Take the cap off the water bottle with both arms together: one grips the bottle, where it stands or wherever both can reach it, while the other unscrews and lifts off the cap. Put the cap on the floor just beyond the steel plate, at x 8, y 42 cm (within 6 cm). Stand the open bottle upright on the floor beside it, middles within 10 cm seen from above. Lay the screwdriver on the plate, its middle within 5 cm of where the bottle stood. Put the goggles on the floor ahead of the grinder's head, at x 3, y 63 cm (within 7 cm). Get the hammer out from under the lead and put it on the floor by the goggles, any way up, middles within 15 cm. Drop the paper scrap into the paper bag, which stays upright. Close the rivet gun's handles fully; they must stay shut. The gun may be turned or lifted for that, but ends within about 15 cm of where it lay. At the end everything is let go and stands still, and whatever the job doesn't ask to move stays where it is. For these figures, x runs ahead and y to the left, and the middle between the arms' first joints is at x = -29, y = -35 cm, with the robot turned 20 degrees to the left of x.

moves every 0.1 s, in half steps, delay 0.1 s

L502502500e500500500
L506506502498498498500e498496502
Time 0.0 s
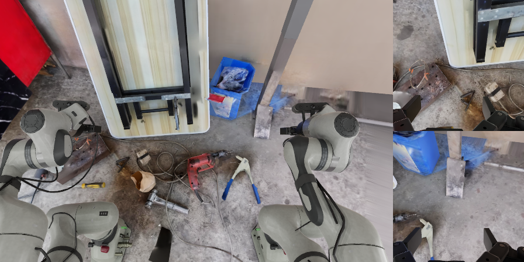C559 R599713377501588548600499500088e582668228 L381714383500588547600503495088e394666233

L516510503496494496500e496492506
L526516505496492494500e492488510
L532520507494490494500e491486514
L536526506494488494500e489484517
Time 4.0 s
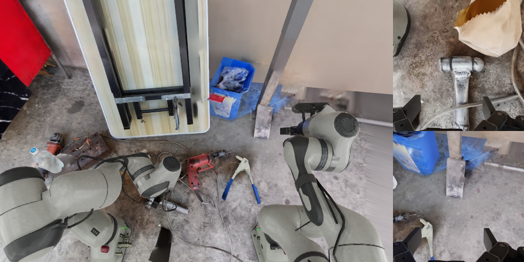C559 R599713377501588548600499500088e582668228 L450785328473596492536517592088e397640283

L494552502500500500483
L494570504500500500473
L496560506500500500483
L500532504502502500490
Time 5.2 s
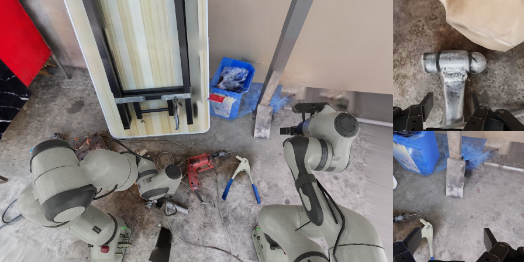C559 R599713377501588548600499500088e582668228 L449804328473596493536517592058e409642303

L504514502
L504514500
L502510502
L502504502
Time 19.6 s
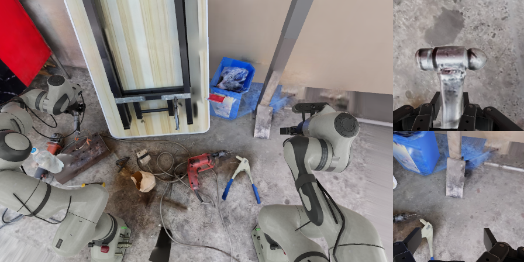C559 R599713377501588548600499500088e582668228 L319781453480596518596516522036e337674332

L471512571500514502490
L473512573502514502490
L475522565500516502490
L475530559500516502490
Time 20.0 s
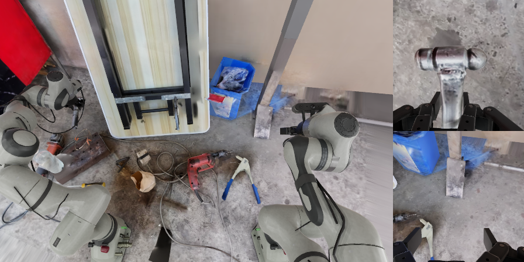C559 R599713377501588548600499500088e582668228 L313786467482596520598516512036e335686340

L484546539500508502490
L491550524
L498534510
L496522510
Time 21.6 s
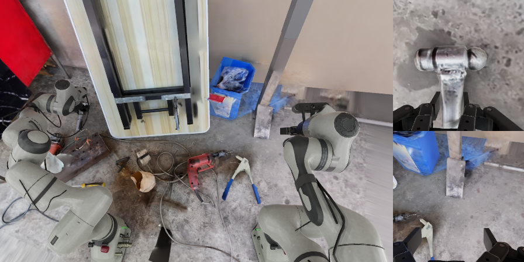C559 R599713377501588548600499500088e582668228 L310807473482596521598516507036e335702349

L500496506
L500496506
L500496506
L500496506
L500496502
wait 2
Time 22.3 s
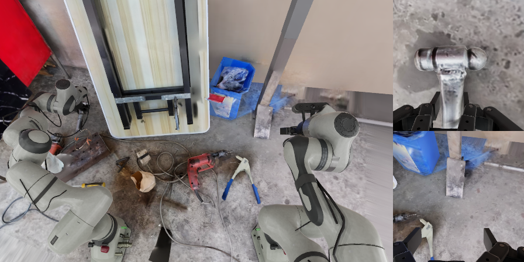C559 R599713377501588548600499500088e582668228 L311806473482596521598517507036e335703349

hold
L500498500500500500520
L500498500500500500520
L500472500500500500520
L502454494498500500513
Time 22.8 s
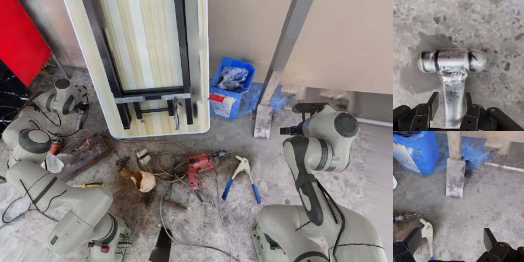C559 R599713377501588548600499500088e582668228 L310804474481596522598518507047e335701349

L504434494
L504426492
L504428494
L504430494
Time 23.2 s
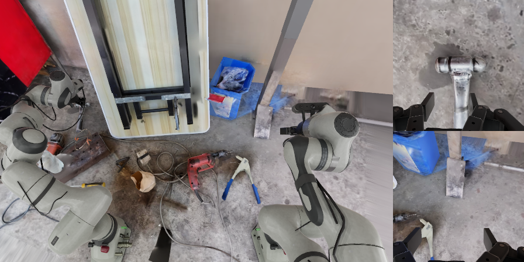C559 R599713377501588548600499500088e582668228 L310789474480596522598518507055e336694346

L504428494
L504426494
L504462494
L504498496
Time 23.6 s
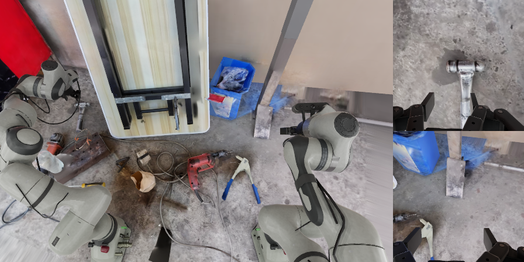C559 R599713377501588548600499500088e582668228 L310772474480596522598519507055e337687343

L504520500
L502514500
L498504500
L500508498
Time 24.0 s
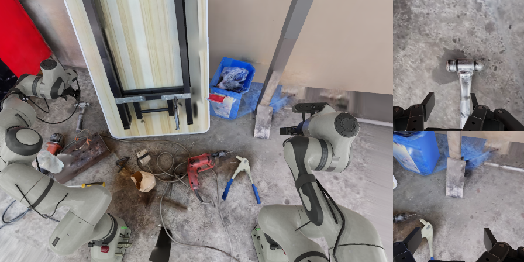C559 R599713377501588548600499500088e582668228 L310773474481596521598518507055e337687343

L500508498
L500506500
hold
hold
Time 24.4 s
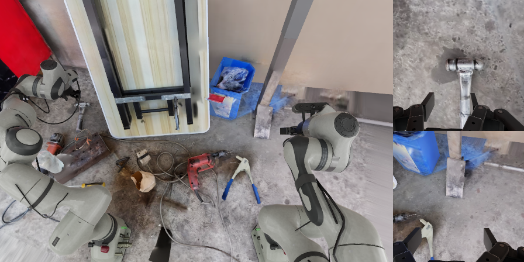C559 R599713377501588548600499500088e582668228 L310774473481596521598518507055e336687343

hold
L504500494500502498500e496498494
L511498473498506494500e487490479
L521494443496510490500e476474451
L532488410491516488500e469460425
L547482388489520488500e468450405
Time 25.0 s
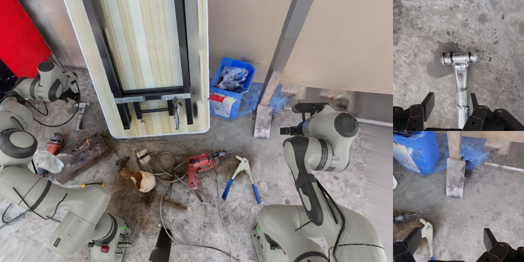C559 R599713377501588548600499500088e582668228 L313773467487597520599513501055e334684337

L562482373489524488500e475446395
L568486359488526491500e483444387
L573492349486526493500e495444386
L573500347486526495500e505448392
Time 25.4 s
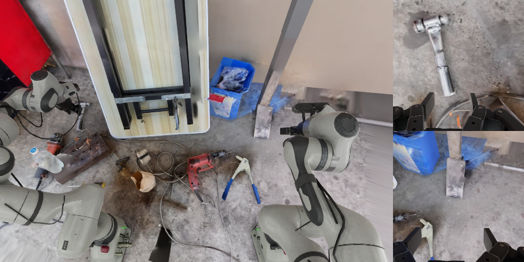C559 R599713377501588548600499500088e582668227 L325771441497599512598505483055e330674318

L569508355486524497500e516452405
L558514371486520499500e520460421
L546514402488516501500e520470445
L529508439492510500500e515482469
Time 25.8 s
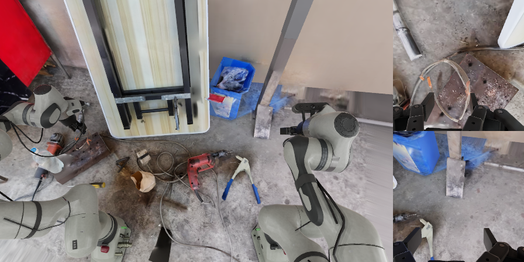C559 R599713377501588548600499500088e582668227 L338773414501600502594500466055e332666301

L511502473e507492488
L502498494
hold
L502500496
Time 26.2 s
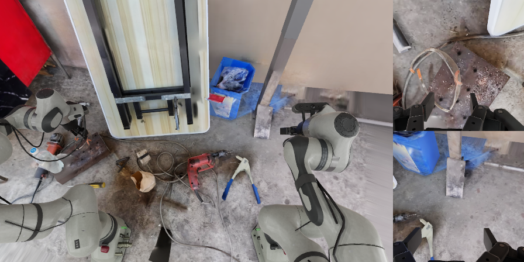C559 R599713377501588548600499500088e582668227 L340773409501600500593500464055e333664297

hold
L500500496
hold
hold
L504522500500500500490
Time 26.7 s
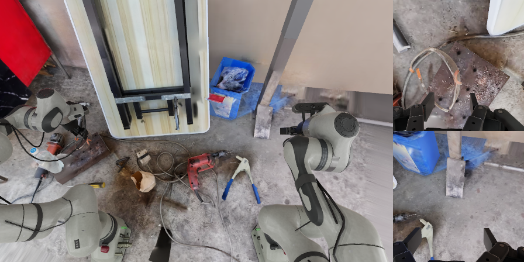C559 R599713377501588548600499500088e582668227 L340773409501600500593499464055e333664297

L506542502500500500490
L506558506500500502493
L504550508
L500530508
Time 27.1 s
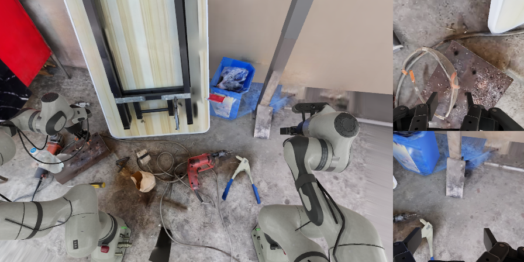C559 R599713377501588548600499500088e582668227 L342781409500600499593500464045e332666300

L498524506
L496526504
L502528504
L502518504
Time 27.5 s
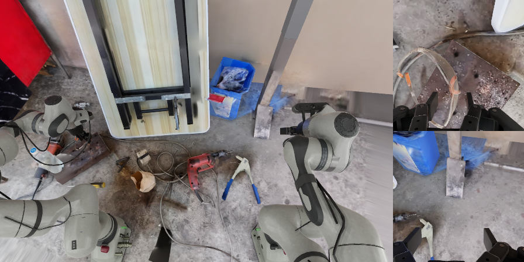C559 R599713377501588548600499500088e582668227 L341786409500600499593500464045e331667302

L500512504
L498514502
L500518504
L500520504
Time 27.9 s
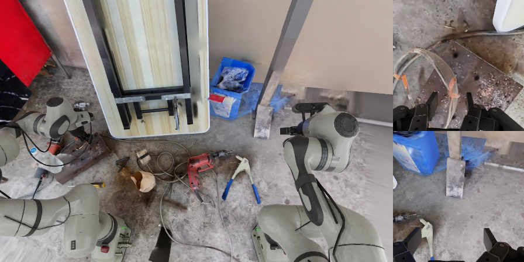C559 R599713377501588548600499500088e582668227 L342788409500600499593500464045e330668304

L500518504
L500514504
L500506504
L500502504
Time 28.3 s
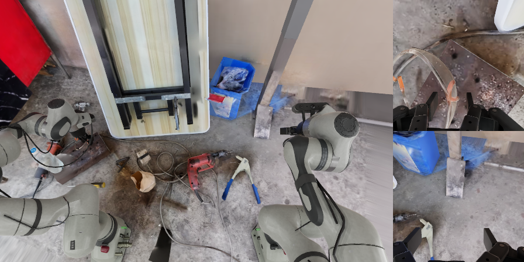C559 R599713377501588548600499500088e582668227 L342791409500600499593500464045e330669304

L498502504502498500460
L500502502502500500460
L500502502500500500460
L500502500500500498468
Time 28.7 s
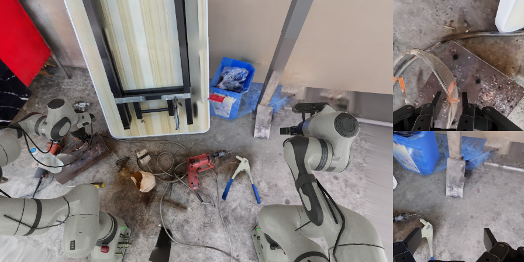C559 R599713377501588548600499500088e582668227 L342791409500600500593500464028e330669304

L500500502500500500477
L500500502500500500486
L500500500500500500495
hold
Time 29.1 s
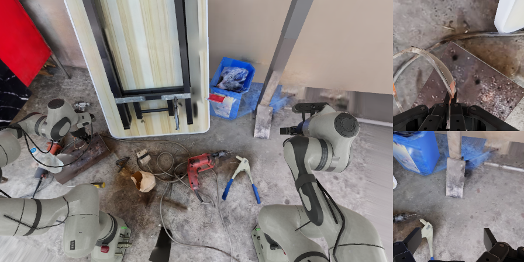C559 R599713377501588548600499500088e582668227 L342791409500600500593500464004e329669304

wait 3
L500470500
L500440500
L492416504
L486416509
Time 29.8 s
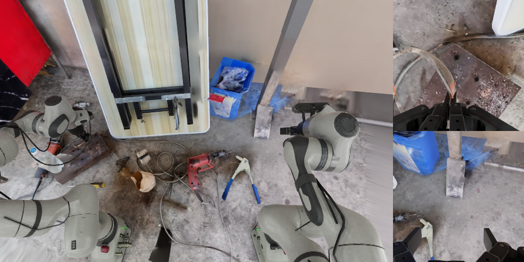C559 R599713377501588548600499500088e582668227 L341784410500600500593500464003e330668302

L473448527
L458472538
L452496548498498498497
L454502552
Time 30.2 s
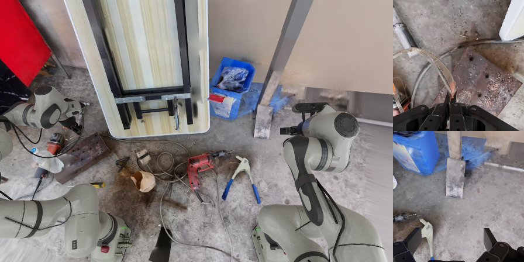C559 R599713377501588548600499500088e582668227 L334774416500600500593500464003e332666303

L452504552
L452504552500498500497
L450504550
L450504552
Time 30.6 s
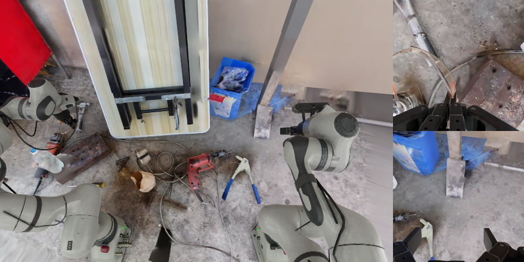C559 R599713377501588548600499500088e582668227 L324775426500600500594500466003e329672311

L448502552500498500497
L448502552
L450504550
L450504552
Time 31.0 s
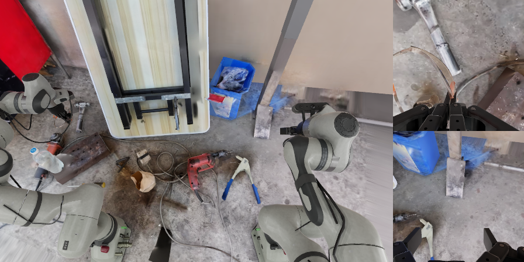C559 R599713377501588548600499500088e582668227 L314775436500600500594500467003e327679320

L450504552498498500497
L448502552
L450510550
L452518550500498500497
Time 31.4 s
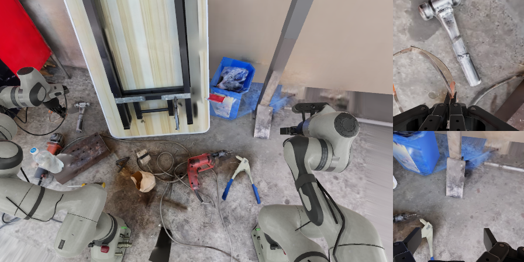C559 R599713377501588548600499500088e582668227 L303776446500600500595500468003e328687330

L464542540
L473556529
L487566515
L492562508
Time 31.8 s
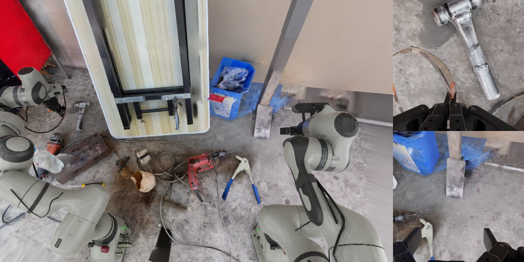C559 R599713377501588548600499500088e582668227 L297786452500600499595499469003e329696339

L498538504
L500532504
L500528504
L500536504
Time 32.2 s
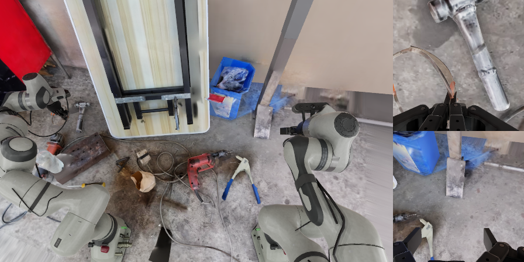C559 R599713377501588548600499500088e582668227 L296794453500600499595499469003e328701340

L500532504
L500520502
L500514502
L500514504
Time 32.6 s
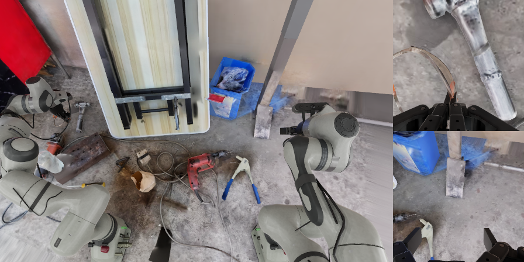C559 R599713377501588548600499500088e582668227 L296800453500600499595499469003e328704341

L500516504
L500514504
L500514504
L500510504
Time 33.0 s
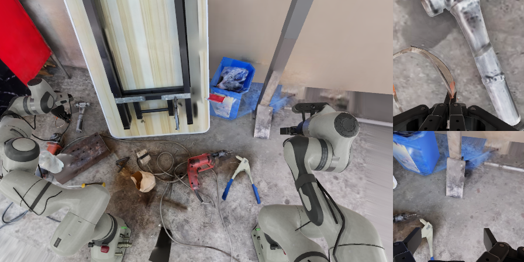C559 R599713377501588548600499500088e582668227 L296803453500600499595499469003e328705341

L500506502
hold
hold
hold
L500500502500500500527
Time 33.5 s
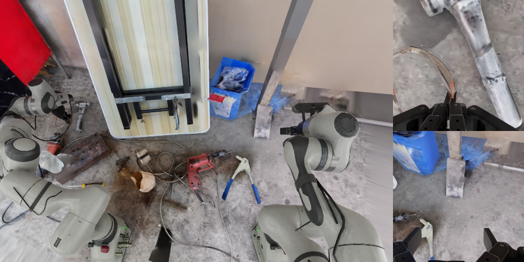C559 R599713377501588548600499500088e582668227 L296804453500600499595500469003e328706342

L500500502500500500527
L500470502500500500528
L500440502500500500519
L502412490500500500515
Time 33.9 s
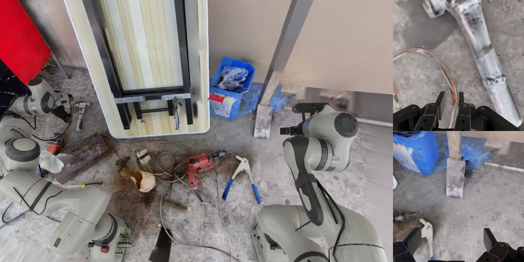C559 R599713377501588548600499500088e582668227 L296801454500600500595500469027e328705341

L505408478498500498506
L509416468500500498509
L508416466
L508414466500500500508
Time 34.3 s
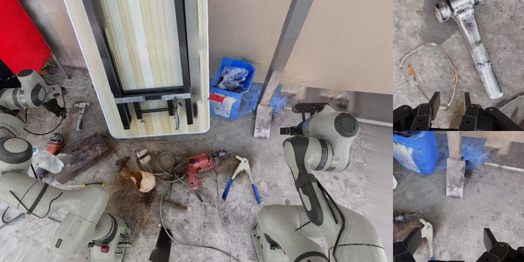C559 R599713377501588548600499500088e582668227 L296783450500600500595500469041e328695336

L508414464
L508416466498500498507
L510416465
L509414468500502498513
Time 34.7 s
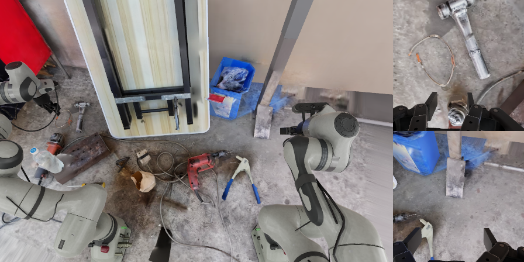C559 R599713377501588548600499500088e582668227 L297766444500600500595500469049e328684329

L509414468500502500509
L508416466500500498507
L508416466
L505450478
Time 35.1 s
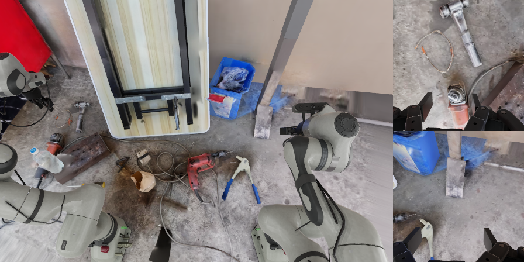C559 R599713377501588548600499500088e582668227 L297748438500600500595500469060e330676323

L504486490
L506510502
L504506502
L500494498
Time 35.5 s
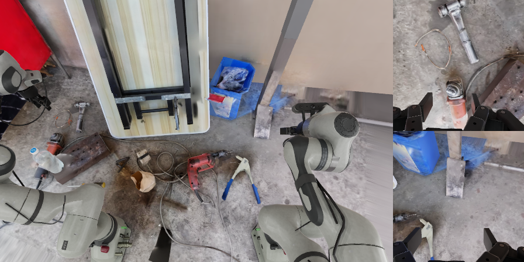C559 R599713377501588548600499500088e582668227 L298745436501600500595499469060e331674321

L502494498
hold
hold
hold
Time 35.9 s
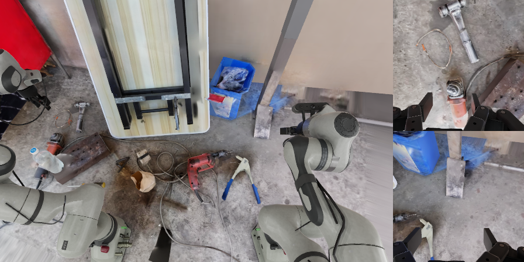C559 R599713377501588548600499500088e582667228 L298744436500600500595500469060e331674321

R496508504498500500500e502492506
R483534517492504502500e505472526
R461572532486508505500e511444556
R440606545480510507500e512422586
R428632541476512507500e511414610
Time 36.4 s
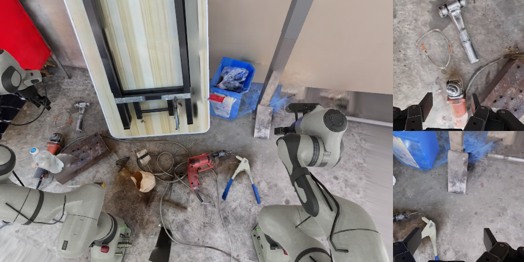C559 R594724380500591541600502496088e584661235 L298744436501600500595499469060e331674321

R419652528472514507500e506416632
R412666510470514505500e501424646
R411670488470514503500e495440652
R417662470472514501500e489458649
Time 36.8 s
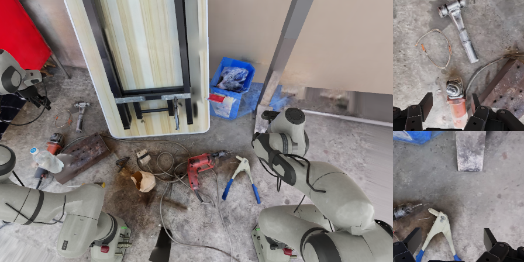C559 R577756383499598520599504486088e585645261 L298744436501600500595499469060e331674321

R428648453476514501500e482474635
R442624449480512501500e481488615
R458590454484508501500e484496585
R473550471490506500500e488500551
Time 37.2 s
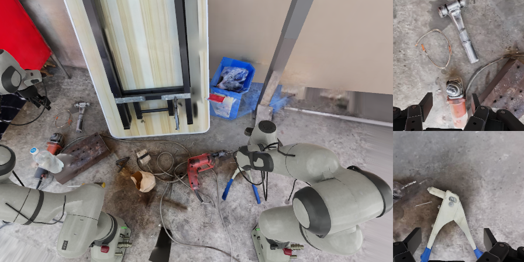C559 R564785373500600503597501476088e582640286 L298744436501600500595499469060e331674321

R490516490e495500516
hold
hold
hold
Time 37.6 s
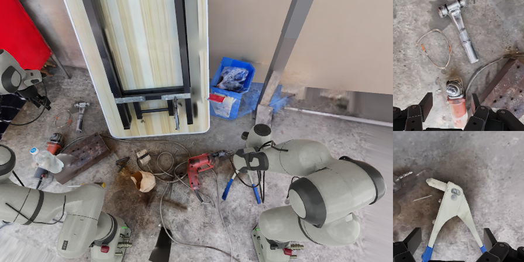C559 R561789371500600500597500474088e580640293 L298744436501600500595499469060e331674321

hold
R500524502
R498546504
R498566506
R498562508
R498532506
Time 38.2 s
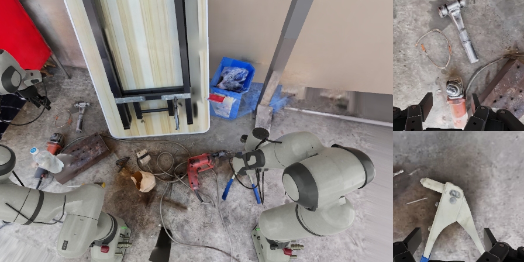C559 R561798371499600499597500474088e579641303 L298744436501600500595499469060e331674321

R498526504
R498528502
R500530502
R500526504
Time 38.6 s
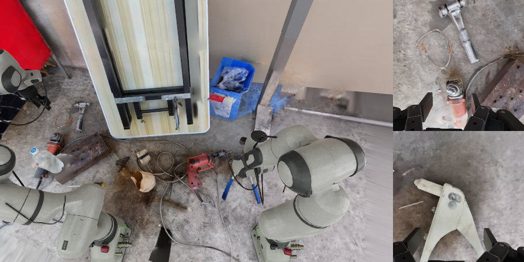C559 R561805371500600499597500474088e578643312 L298744436501600500595499469060e331674321

R500518504
R500522502
R500522502
R500512504
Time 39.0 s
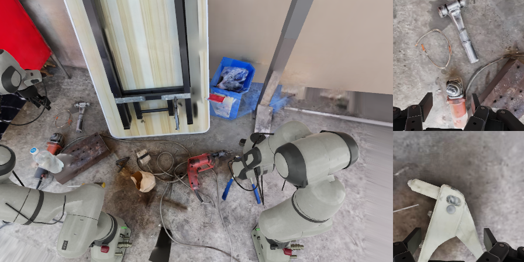C559 R561809371500600499597500474088e578645318 L298744436501600500595499469060e331674321

hold
hold
R500494500500500498476
R500490500500500498476
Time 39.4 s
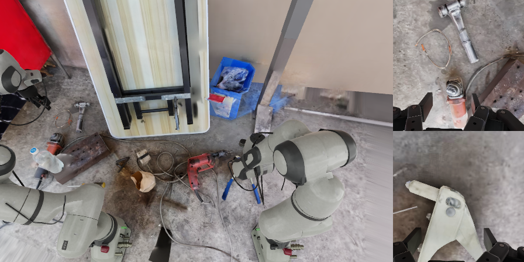C559 R561810372500600500597500474087e578645319 L298744436501600500595499469060e331674321

R498486500500500500463
R500488500500500500473
R502494498500500500460
R504498496500500500460
